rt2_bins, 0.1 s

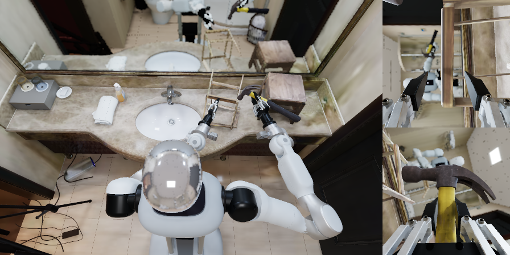R 560 -348 412, 93 35 13, -4 -25 97, 27. L 590 -176 297, 90 -44 -7, -6 3 -100, 59. Camera -160 -36 1294, 50 1 -86, 2 -100 1

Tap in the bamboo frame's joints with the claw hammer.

0 128 130 130 128 127 129 255 129 127 128 128 128 128 113
